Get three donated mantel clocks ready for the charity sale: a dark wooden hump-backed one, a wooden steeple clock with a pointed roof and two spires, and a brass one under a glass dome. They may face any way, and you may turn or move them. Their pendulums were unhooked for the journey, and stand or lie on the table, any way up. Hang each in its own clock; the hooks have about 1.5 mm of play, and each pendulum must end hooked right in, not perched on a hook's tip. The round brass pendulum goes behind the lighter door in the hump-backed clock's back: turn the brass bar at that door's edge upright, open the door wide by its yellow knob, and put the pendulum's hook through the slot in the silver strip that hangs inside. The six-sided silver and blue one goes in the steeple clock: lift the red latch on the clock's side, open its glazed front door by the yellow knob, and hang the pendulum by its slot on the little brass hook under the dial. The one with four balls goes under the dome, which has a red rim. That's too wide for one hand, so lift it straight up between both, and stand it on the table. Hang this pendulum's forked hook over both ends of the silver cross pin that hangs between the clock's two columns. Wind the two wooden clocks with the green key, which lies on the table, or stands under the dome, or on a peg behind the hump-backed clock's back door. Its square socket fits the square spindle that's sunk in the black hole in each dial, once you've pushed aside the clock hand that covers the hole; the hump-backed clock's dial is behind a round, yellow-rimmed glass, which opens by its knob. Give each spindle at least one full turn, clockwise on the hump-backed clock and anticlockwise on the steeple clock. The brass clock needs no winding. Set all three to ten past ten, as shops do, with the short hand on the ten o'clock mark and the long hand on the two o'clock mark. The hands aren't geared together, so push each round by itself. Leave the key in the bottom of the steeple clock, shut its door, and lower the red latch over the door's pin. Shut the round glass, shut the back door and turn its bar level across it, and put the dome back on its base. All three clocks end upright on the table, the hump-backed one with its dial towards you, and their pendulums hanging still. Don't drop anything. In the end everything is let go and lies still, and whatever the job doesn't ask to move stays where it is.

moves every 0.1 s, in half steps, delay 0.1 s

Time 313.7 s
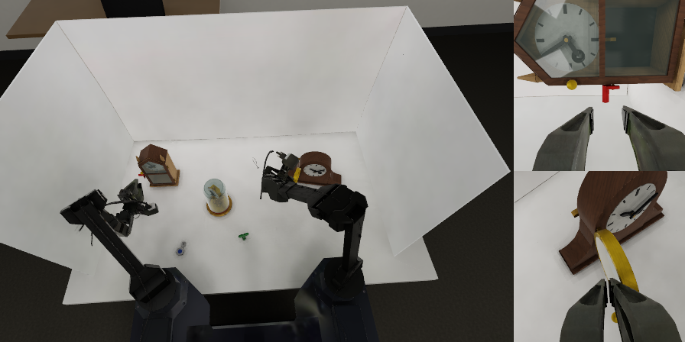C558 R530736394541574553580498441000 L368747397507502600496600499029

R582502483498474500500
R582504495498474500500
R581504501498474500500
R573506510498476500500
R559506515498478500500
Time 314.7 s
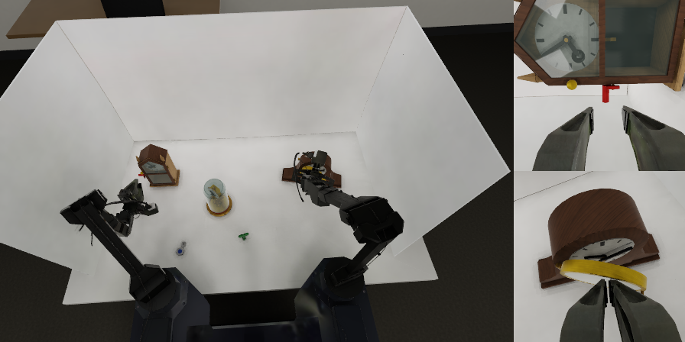C558 R552736398521574564595498470000 L368747397507502600496600499029

R521506505498496500500
R517508505498494500500
R515506508498494502500
R516508510
R515506508498498502500
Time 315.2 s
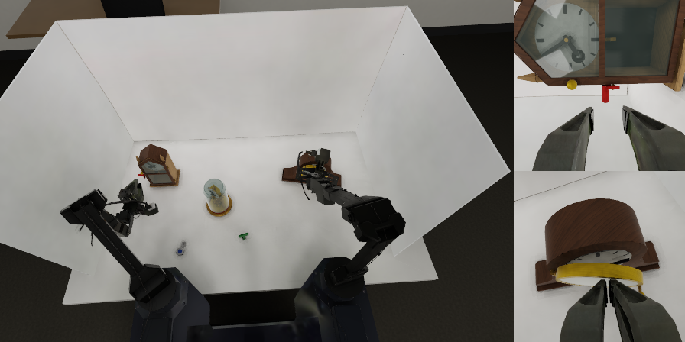C558 R554736400518574565597498476000 L368747397507502600496600499029

R509506503
R506506501
R506508499
R504506499
R504506499
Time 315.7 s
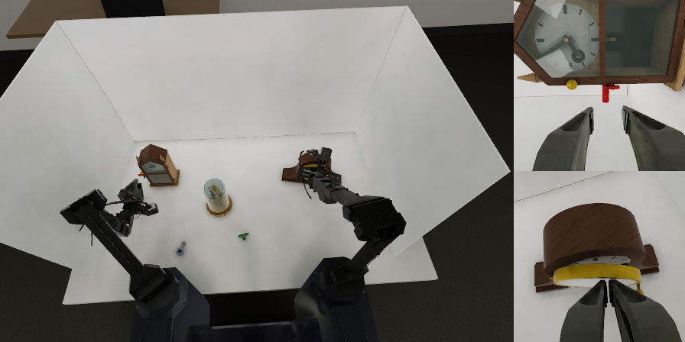C558 R555736401516574565597498478000 L368747397507502600496600499029

R506508497
R504506497
R504504497
R502504498
hold
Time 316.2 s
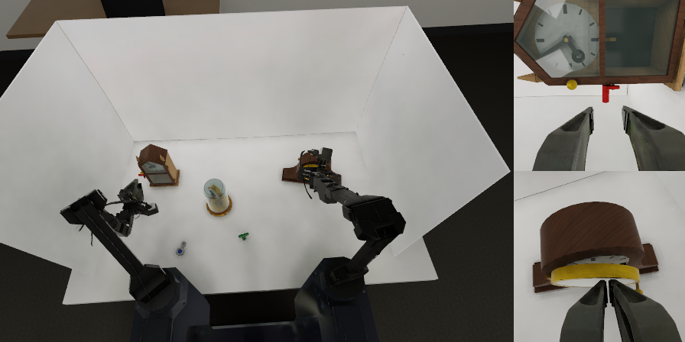C558 R556736401517575564597498477000 L368747397507502600496600499029

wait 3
R503500504500498500500
R504500512500496500500
R509498517500494500500
R509496519500494500500
R506498513
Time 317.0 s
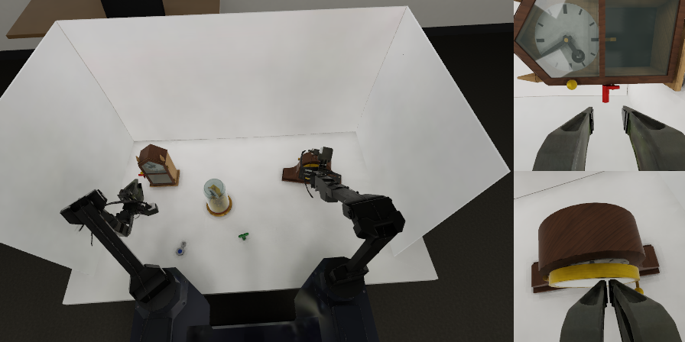C558 R557737402515575564598498479000 L368747397507502600496600499029

R502496510
R501496506
R501496504
R500488498
R498480490
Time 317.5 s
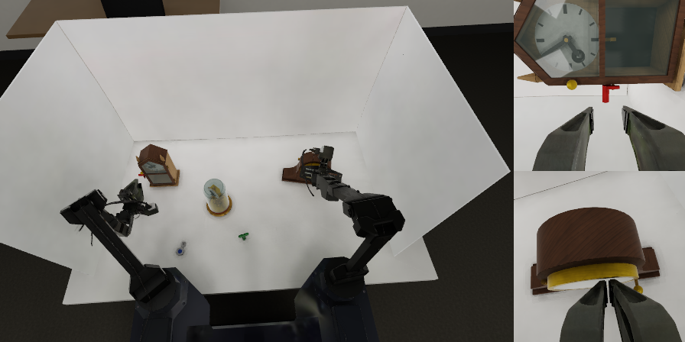C558 R557737403514576564598499480000 L368747397507502600496600499029

R495464479
R491454467
R489468471
R491486481
R494498489
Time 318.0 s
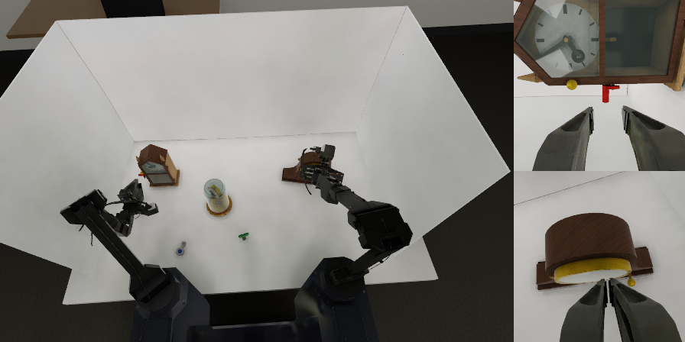C558 R557731400515575565598499479000 L368747397507502600496600499029

R496500490
R497498492
R497498492
R495498495
R495500497
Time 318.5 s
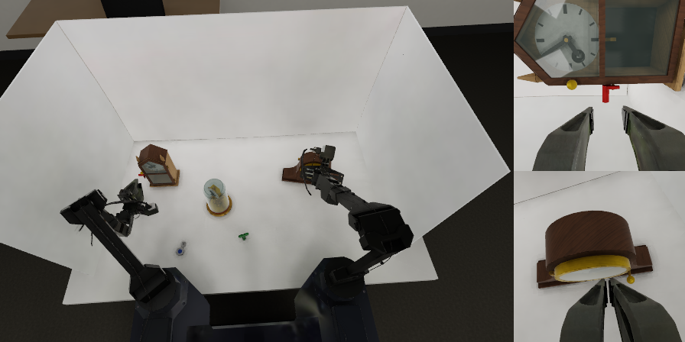C558 R557731399514575564598499479000 L368747397507502600496600499029

hold
hold
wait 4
R507486483502492502500 L501500516500500500495
R516474463504482501500 L502500534500500498495
R525480439511472506514 L501500546
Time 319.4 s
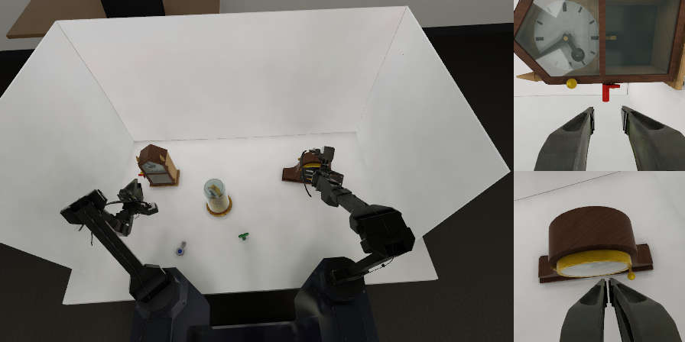C558 R556730397512575565599498485000 L367747398507501600496600499026

R530496424516466514509 L506500548
R510514421520472521526 L502502540
R497514444517484519519 L500502526
R479518443521490527512 L502502522
R472520442526502538524 L500502514
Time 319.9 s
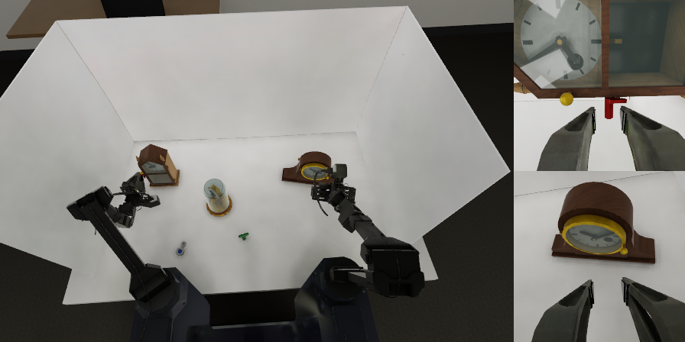C558 R557729382489567574599508507028 L368747405507502600497600499024

R472524438529512544523 L500500510
R481522448528518534529 L499500506
R494526452524522522517 L499500506
R508522460521520505509 L501502504
R518520463518516489500 L501500504
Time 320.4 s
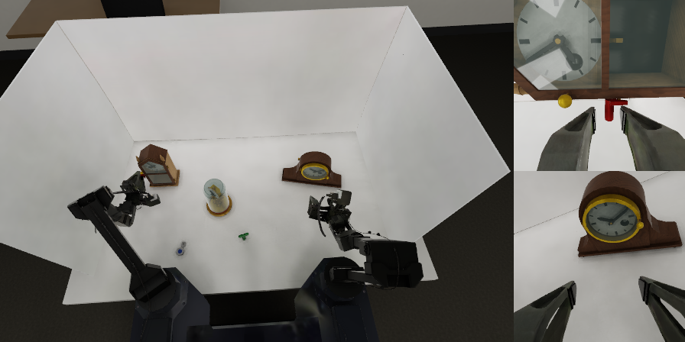C558 R552732370481546587595530505066 L368747406507502600497600499024

R522514472517512479500
R523508478514508473500
R519504481511504470500
R516504483509500468500
R512502484507498468500
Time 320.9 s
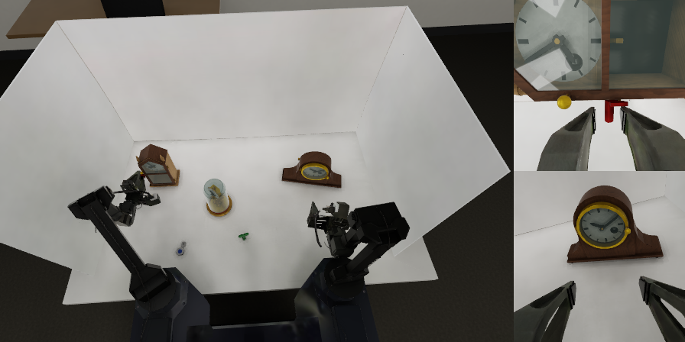C558 R555733366491536593599514504066 L368747407507502600497600499024

R512500486507498468500
R508502489505498479500
R507504491500500490500
R509506492497502494500
R507508491
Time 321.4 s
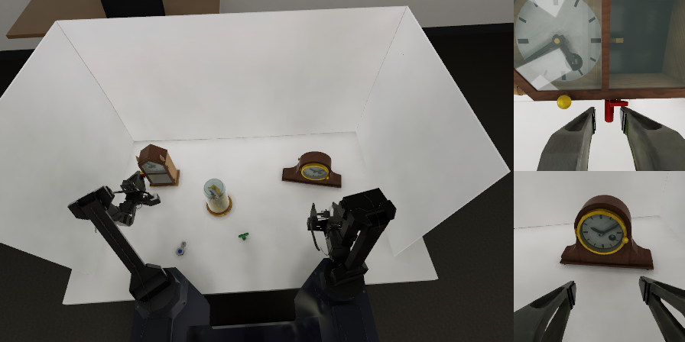C558 R555732365494531595600499507066 L368747407507502600497600499024

R507506491
R505506491
R505504495
R505504495
R504502497
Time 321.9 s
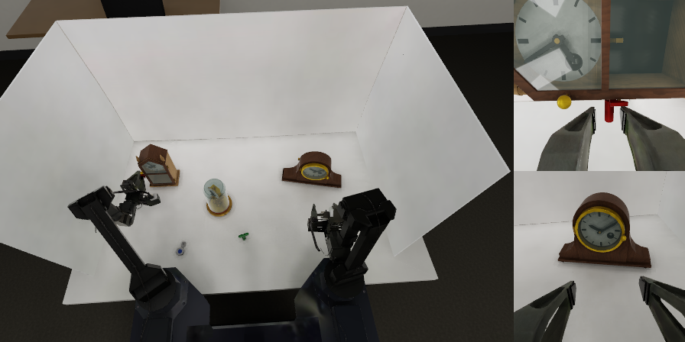C558 R555732364495532594600498506066 L368747407507502600497600499024

hold
hold
L500500500500498502484
L500500500500498500484
L500500500500500500491
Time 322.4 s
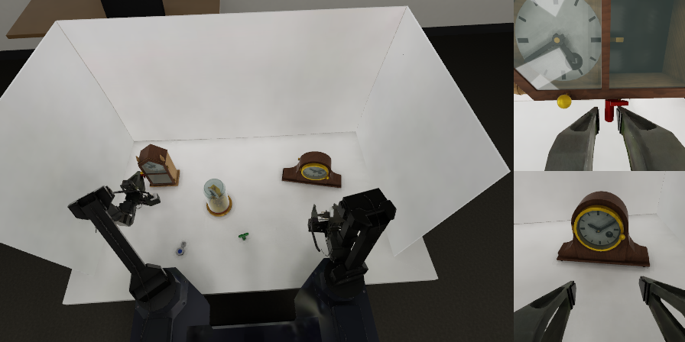C558 R556733364495533594600497506066 L367747407506502600497600499012

hold
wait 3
L501490504
L503480508
L500474512
L501466518
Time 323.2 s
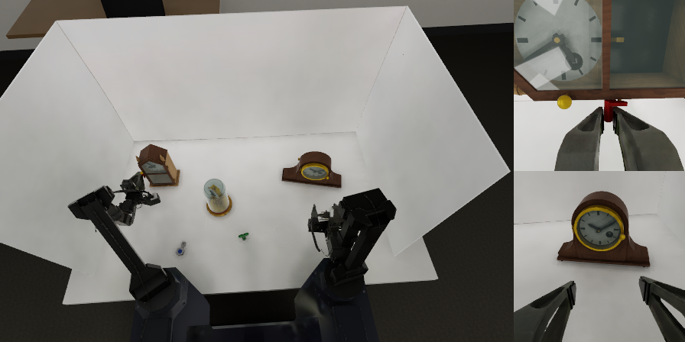C558 R556733364495533594600497506066 L367747407506503600497600498007

L501460520
L502454522507500503500
L501460518507500503500
L500466514507500503500
L500472510
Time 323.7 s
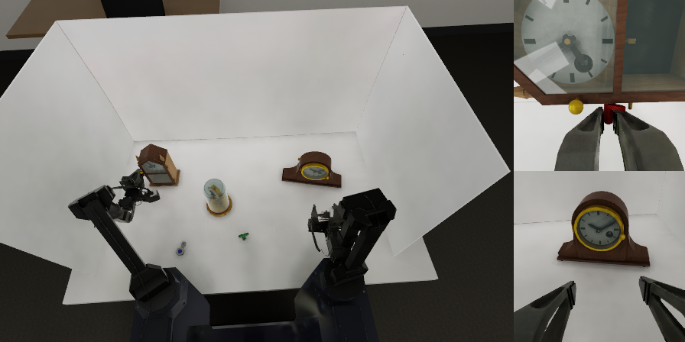C558 R556733364495533594600497506066 L368744409506504600498600496007

L500472510506500501500
L500480510
L500490510
L499492508504500501516
L501496504502500502516
L496500501500500502510
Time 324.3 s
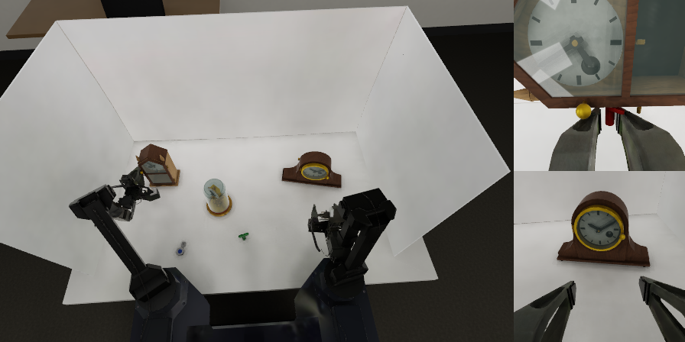C558 R556733364495533594600497506066 L368742410506502600497600499017

L496500501
hold
hold
L496502499
L496500487
L498498474
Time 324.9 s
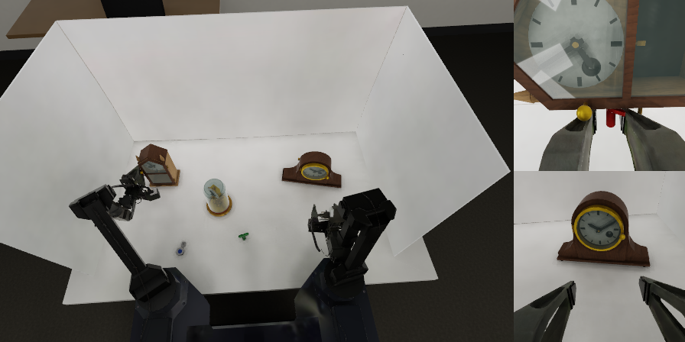C558 R556733364495533594600497506066 L368742411507501600496600499023

L495498466
L492496473
L492494477
L495494479
L494494477
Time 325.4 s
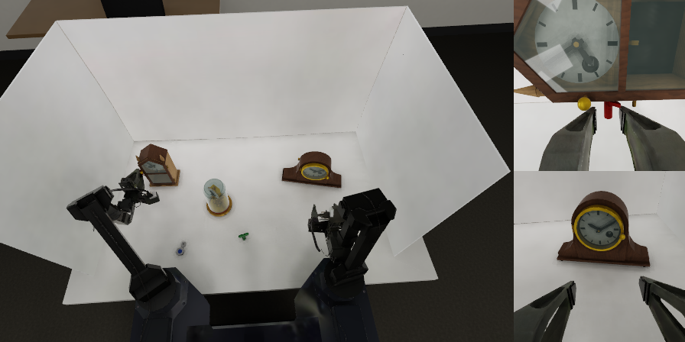C558 R556733364495533594600497506066 L368743407507501600496600499023

L494496475
L494494475
L494494477
L495496483
L496496488
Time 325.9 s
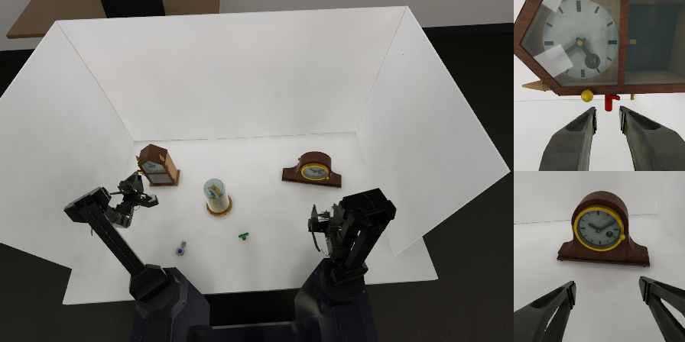C558 R556733364495533594600497506066 L368742403507501600496600499023

L496496490
L494496491
L495498495
L497500496
hold
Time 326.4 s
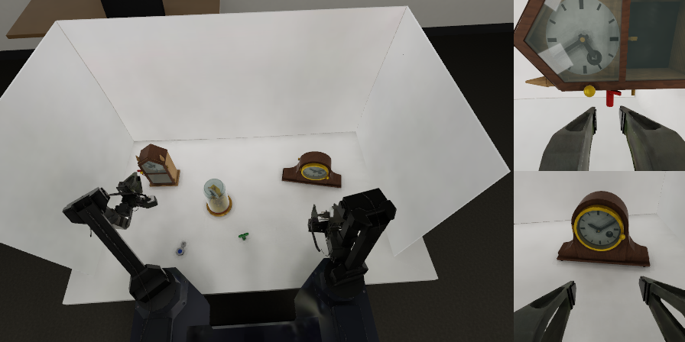C558 R556733364495533594600497506066 L367742402507501600496600499023

hold
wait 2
L482480499495486505500
L465460496489472510500
L455440485482456513500
L453432475477448510500
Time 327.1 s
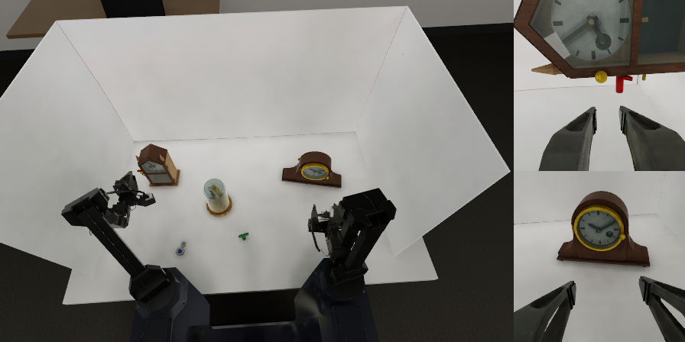C558 R556733364495533594600497506066 L362737400495505600492600494023

L468432463473444496500
L480438451469442483500
L510460452470450462500
L536476458473460446500
L559500476477472433500
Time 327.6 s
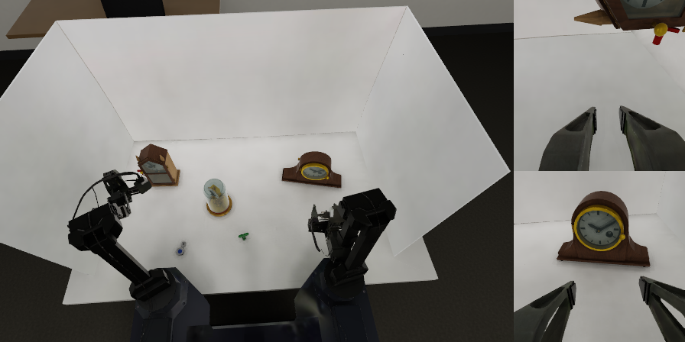C558 R556733364495533594600497506066 L357722389458528586508596473023

L574510492482478426500
L577516510486482423505
L575510524489482423505
L566510532490482425500
L558510535490480425500
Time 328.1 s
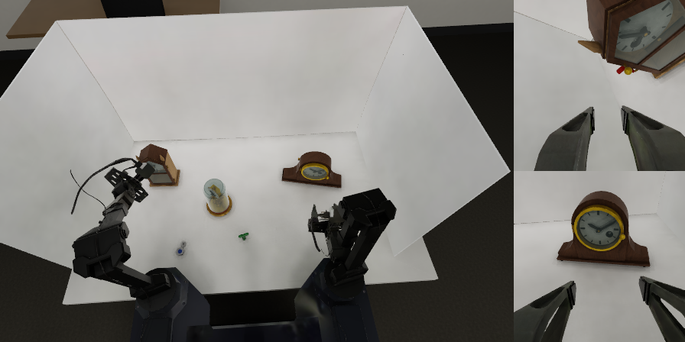C558 R556733364495533594600497506066 L372725387468560574561572468027

L542510536491476431500
L529518532487476435500
L511520529486474439500
L498522525486468439500
L479524520487464443500
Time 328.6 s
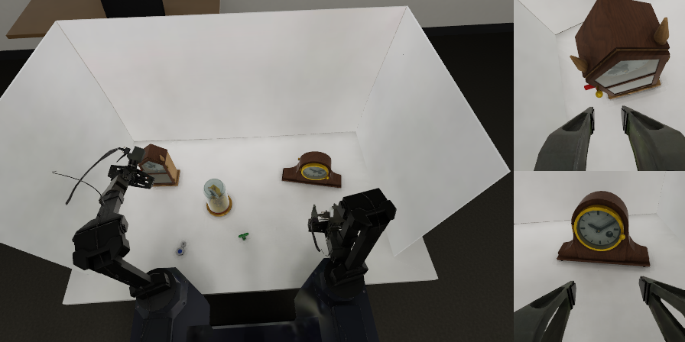C558 R556733364495533594600497506066 L381727391489576564594529481027

L470526517487464445500
L478520514492476465500
L488510512497490484500
L498506511
L500506510
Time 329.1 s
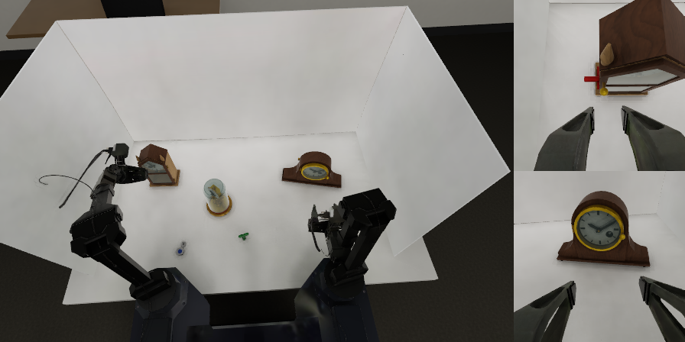C558 R556733364495533594600497506066 L378730392499581559600502499027

L500504510
L500504510
L499504508
L501504506
hold
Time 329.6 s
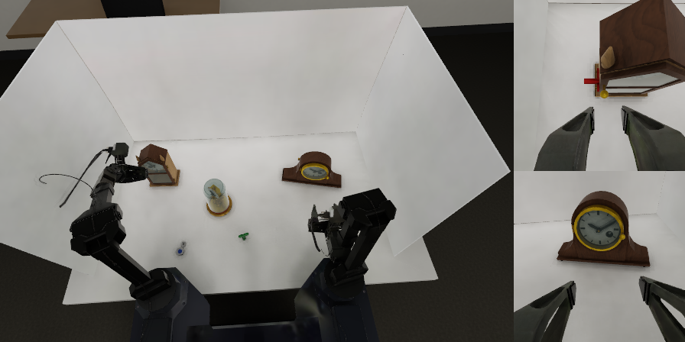C558 R556733364495533594600497506066 L378730393499581558600501499027

hold
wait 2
L502514512
L499530518
L499534518
L501530518500502500496
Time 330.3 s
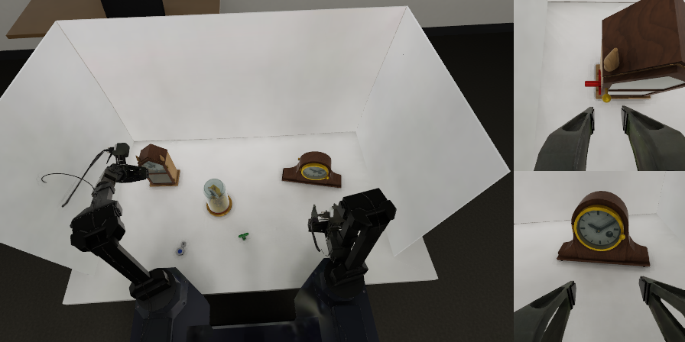C558 R556733364495533594600497506066 L378734395499581558600501499027

L503522516
L502520514
L502516512
L503510508
L501510508
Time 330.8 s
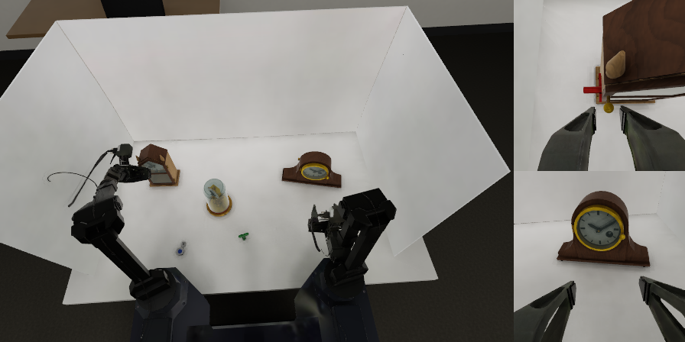C558 R556733364495533594600497506066 L377738398500581558600501499024

L504510510
L502510512
L503506508
L503504504
L502500502500500500485
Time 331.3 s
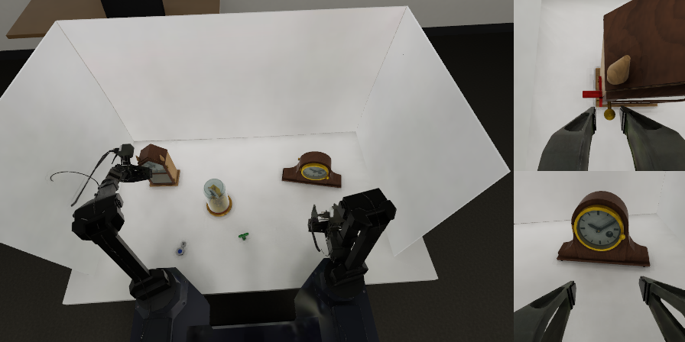C558 R556733364495533594600497506066 L377741399500581558600501499024

L502498500500500500485
L502500500500500500492
hold
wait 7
L500500488500488500500
L502500477500476500500
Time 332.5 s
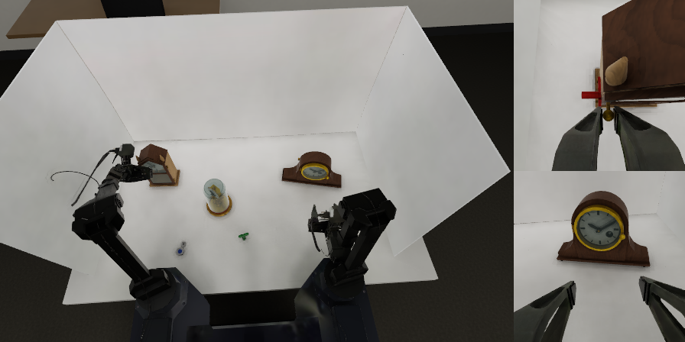C558 R556733364495533594600497506066 L378741399500581558600501500010

L504500463498468502500
L507500458498466502500
L510500460498470502500
L508500464497474505500
L507500468497478505500
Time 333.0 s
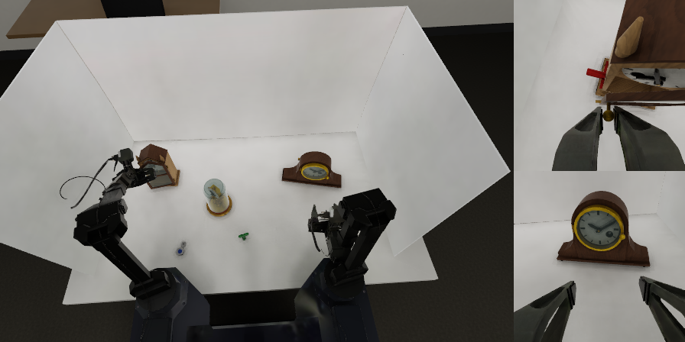C558 R556733364495533594600497506066 L380741394485582556596499527010

L510500472497482507500
L510500472497482507500
L508500474497482507500
L512500472497480507500
L515502469497478507500
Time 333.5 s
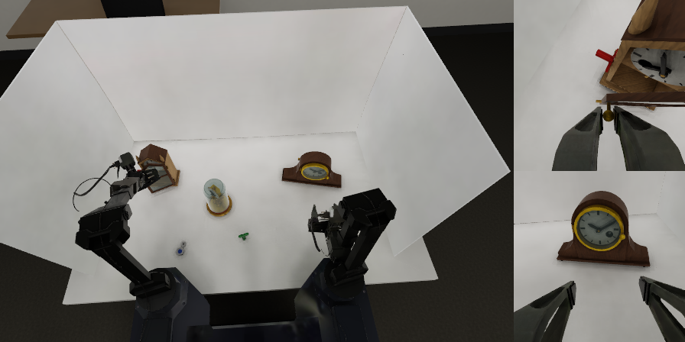C558 R556733364495533594600497506066 L383741389474582551588499547010

L519500469497474507500
L519498467495470507500
L523500466495466507500
L525498468495464507500
L527498469495464505500
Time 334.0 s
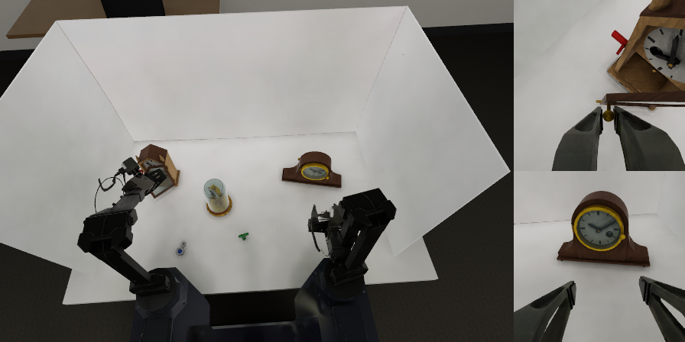C558 R556733364495533594600497506066 L388741384460581542572500569010

L530498471495462505500
L528498475497460505500
L529496479497458505500
L526498486497462505500
L525498490497468505500
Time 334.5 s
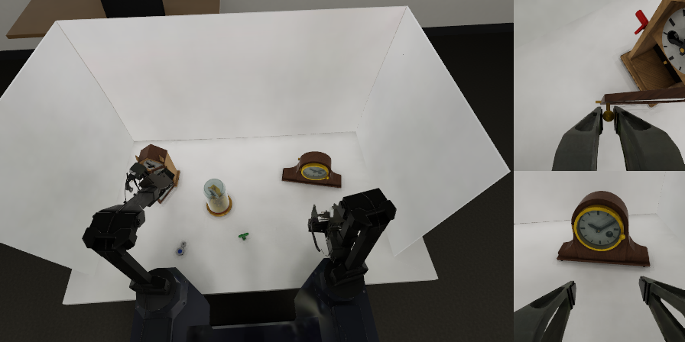C558 R556733364495533594600497506066 L396741379449582527548501588010

L519500493497474505500
L510498498499484504500
L508498499497486505500
L508498499497486505500
L512498498497484505500
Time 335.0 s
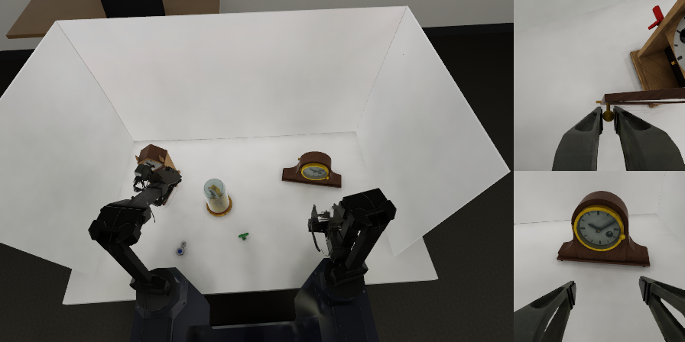C558 R556733364495533594600497506066 L400740379445582517532502595010

L512498500497484505500
L512498502499486504500
L507498503499492504522
L502498502498498502522
L500498500498500502513
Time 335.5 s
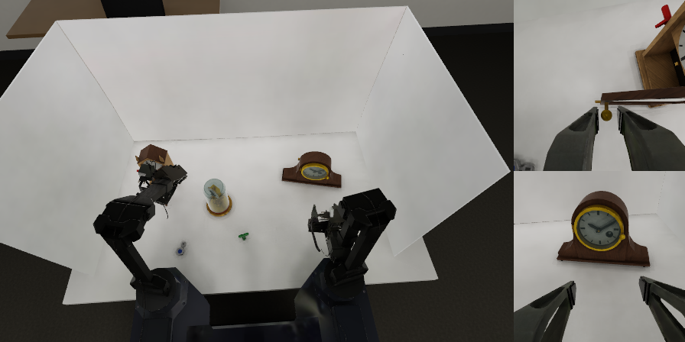C558 R556733364495533594600497506066 L403740379443581511522502598024

hold
L496500499
hold
hold
hold
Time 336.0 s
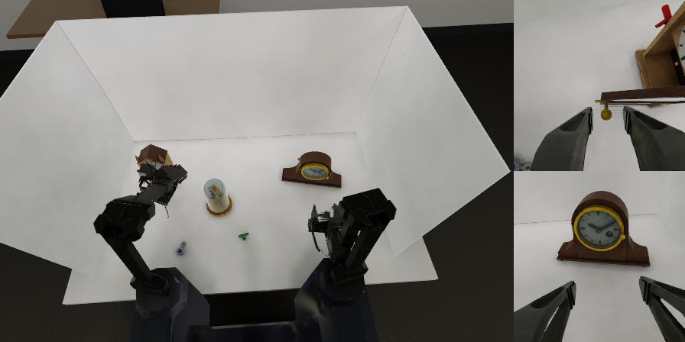C558 R556733364495533594600497506066 L403740379443581511521502598031

hold
hold
hold
L512482498
L523464494
L534448495502502500500
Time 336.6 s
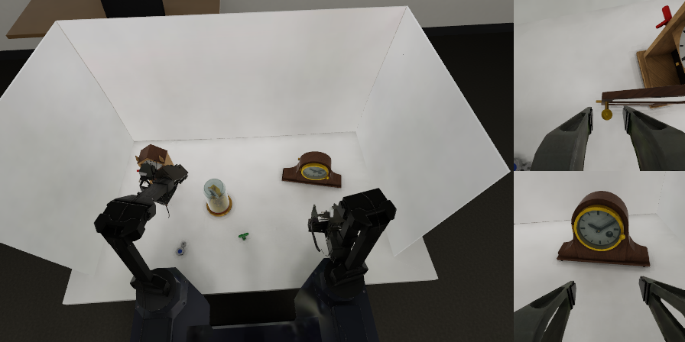C558 R556733364495533594600497506066 L403739378442581509521504598031

L536438494504506499500
L521444495510526496500
L509450492515544493500
L494460489519554495500
L483466484520556499500
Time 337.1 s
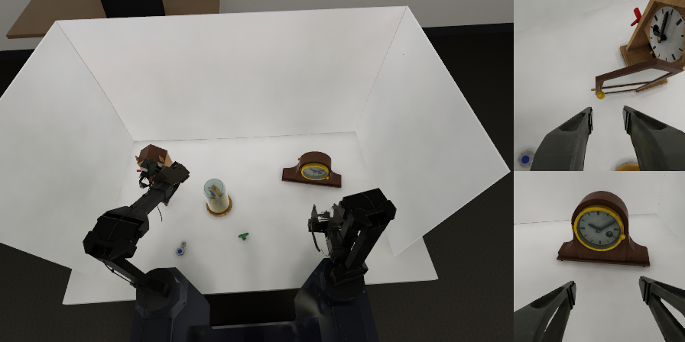C558 R556733364495533594600497506066 L409729377447581524539498592031

L473472482519556505500
L470474480520558509500
L466476479521560515492
L462476478522562521492
L460480478519562529489
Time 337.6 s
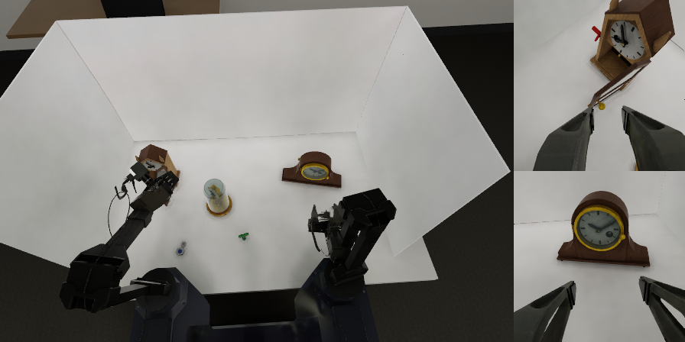C558 R556733364495533594600497506066 L404722374461572558576489564026

L461482482518562534493
L466486489514560538490
L468490493510560539493
L474498504504564538492
L475502510500566536495
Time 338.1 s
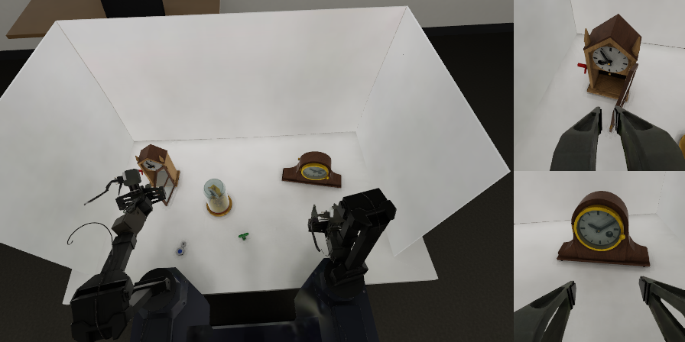C558 R556733364495533594600497506066 L395718372478555581597509521010

L479516520492568528492
L480520530489570520500
L483530531485570508500
L482536529482568501500
L483544521481564495500
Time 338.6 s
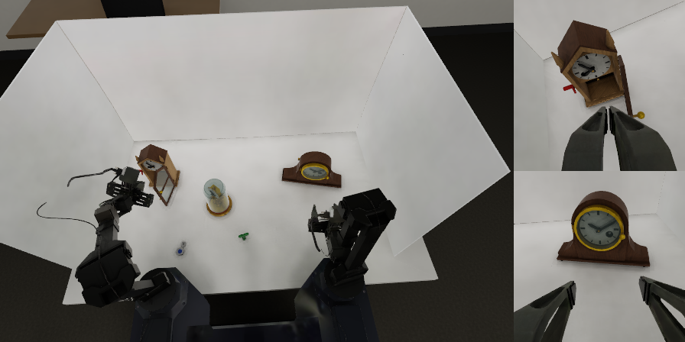C558 R556733364495533594600497506066 L390722377512559580591526468000

L484548513478560489500
L487554506475558486500
L488558502475556484500
L501562506479542485500
L512562512484530486500
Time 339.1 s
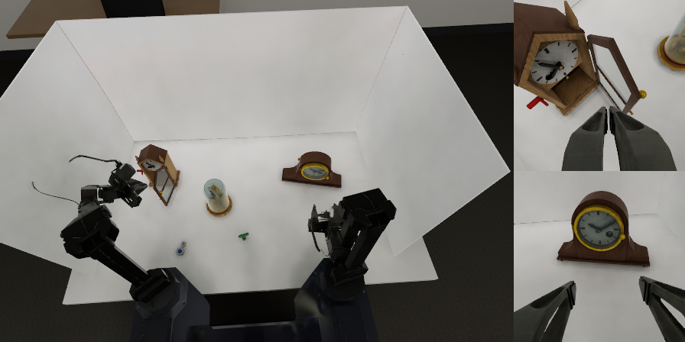C558 R556733364495533594600497506066 L387734380548569554568510427000

L529552518492516491500
L544540523499508496500
L551520514
L555508501
L553500491
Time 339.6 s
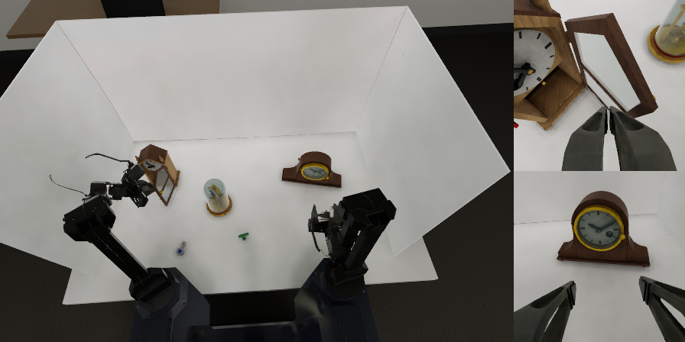C558 R556733364495533594600497506066 L393744382555571544560503420000

L553490491
L554488495
L557488499
L556488505
L554488507
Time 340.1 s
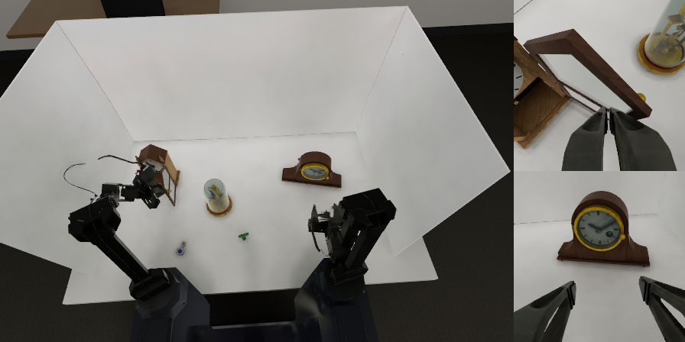C558 R556733364495533594600497506066 L404745382555571544560502420000

L555488511
L553488516
L536490512
L519490505
L506490501
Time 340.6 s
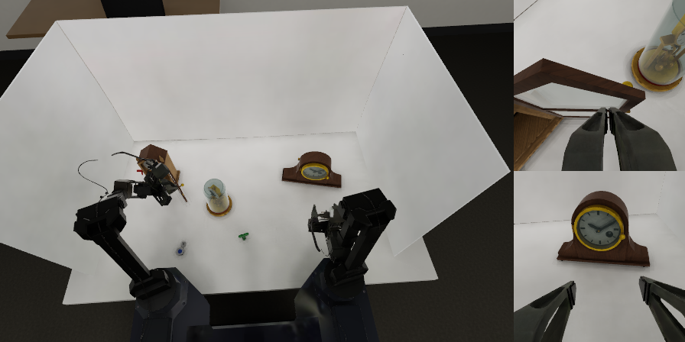C558 R556733364495533594600497506066 L414745384555571544559503419000

L502490500
L504490499
L504490499
L502490498
L500494498
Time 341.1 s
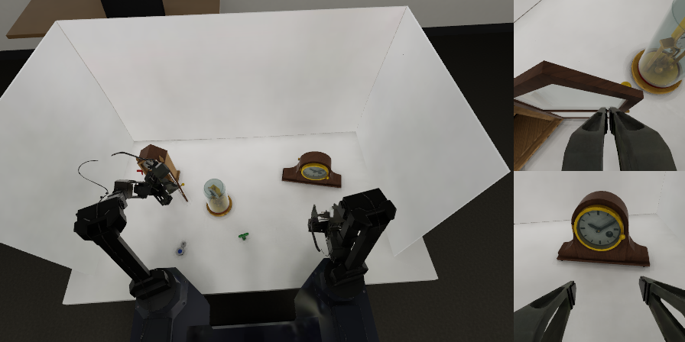C558 R556733364495533594600497506066 L414744384556570545560503420000

hold
hold
hold
L480498489
L462500478
L449500484510488496500
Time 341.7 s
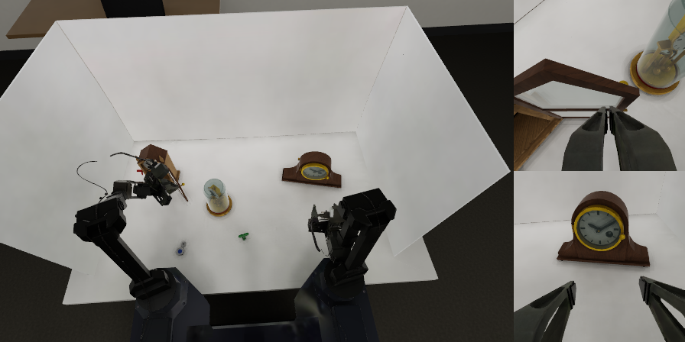C558 R556733364495533594600497506066 L413744383556569545560502420000

L447500498521478493500
L456500515530466485514
L461504523533458478507
L466508526534454474506
L468510527536454472500
